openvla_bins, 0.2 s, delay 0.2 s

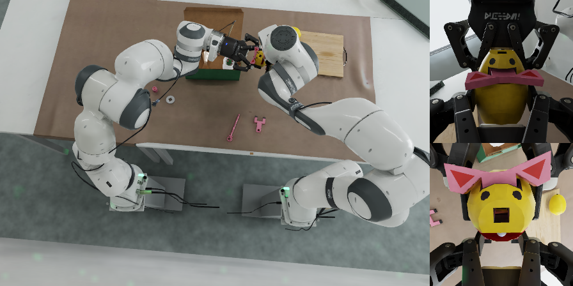R 225 -308 1047, 12 -8 99, 36 -93 -12, 49. L 183 -321 1028, 92 37 -9, -36 93 10, 59. Camera 1182, 1 -26 -97

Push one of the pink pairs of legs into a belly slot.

128 128 128 128 128 128 27 128 128 128 128 128 128 57
